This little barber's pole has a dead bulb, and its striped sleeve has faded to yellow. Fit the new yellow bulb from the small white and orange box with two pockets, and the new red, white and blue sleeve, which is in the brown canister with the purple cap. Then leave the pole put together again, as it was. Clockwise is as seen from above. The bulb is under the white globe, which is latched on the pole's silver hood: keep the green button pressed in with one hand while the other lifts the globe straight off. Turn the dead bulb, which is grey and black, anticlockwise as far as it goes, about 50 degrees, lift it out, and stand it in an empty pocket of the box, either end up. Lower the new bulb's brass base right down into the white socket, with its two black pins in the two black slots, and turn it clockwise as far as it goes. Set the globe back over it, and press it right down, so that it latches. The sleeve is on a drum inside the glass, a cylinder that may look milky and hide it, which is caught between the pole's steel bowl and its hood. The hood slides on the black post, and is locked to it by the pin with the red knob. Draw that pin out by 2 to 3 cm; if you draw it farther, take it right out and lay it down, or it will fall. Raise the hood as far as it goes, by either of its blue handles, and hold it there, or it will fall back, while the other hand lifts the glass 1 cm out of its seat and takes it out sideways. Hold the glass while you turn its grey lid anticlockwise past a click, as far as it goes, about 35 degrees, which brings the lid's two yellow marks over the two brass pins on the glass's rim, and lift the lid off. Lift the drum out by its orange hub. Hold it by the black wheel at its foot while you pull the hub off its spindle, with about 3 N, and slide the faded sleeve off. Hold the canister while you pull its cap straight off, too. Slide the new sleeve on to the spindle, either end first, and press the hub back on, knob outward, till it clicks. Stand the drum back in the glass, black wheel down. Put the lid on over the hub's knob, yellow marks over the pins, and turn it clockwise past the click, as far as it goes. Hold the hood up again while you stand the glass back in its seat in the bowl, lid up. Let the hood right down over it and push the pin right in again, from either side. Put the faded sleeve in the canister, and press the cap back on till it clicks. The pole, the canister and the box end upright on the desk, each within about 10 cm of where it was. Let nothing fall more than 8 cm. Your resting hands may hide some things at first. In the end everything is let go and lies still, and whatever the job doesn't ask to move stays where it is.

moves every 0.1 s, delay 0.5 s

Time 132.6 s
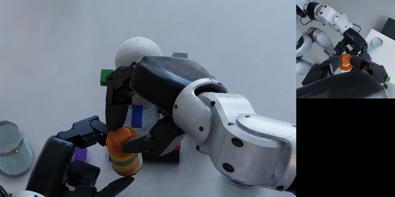C563 R497649320446579471450498587019e557624294 L495674320599511507493500600034e464673252

R515484503499507500490
R525480504499511500490
R538486506499518501490
R546494506499523501490
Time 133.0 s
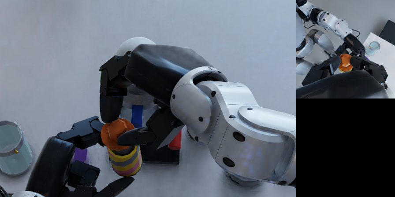C563 R496643319447579471449498586019e557620294 L495674320599511507493500600034e464673252

R544519509499526501490
R537539510500525501490
R531552510500523501490
R528551512502522500490
